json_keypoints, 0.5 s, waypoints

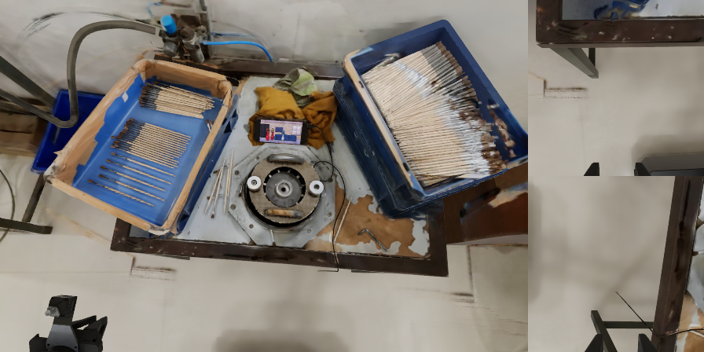R 512 42 303, 23 28 -93, 96 8 26, 17. L 586 380 279, 45 -2 -89, -5 -100 0, 17. Base. Camera 683 97 886, 29 0 -96, 3 -100 1
{"right": {"points": [484.7, 8.5, 415.0, 494.7, 40.4, 298.3, 530.2, 43.2, 308.0]}, "left": {"points": [532.2, 382.4, 386.6, 585.4, 361.4, 279.5, 587.2, 397.9, 279.5]}, "base": [0.0, 0.0, 0.000]}

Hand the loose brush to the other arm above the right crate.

{"right": {"points": [484.7, 8.3, 415.1, 494.7, 40.2, 298.3, 530.4, 43.0, 308.0]}, "left": {"points": [532.1, 382.4, 386.6, 585.3, 361.6, 279.5, 587.2, 397.7, 279.5]}, "base": [20.0, -14.1, -0.005]}
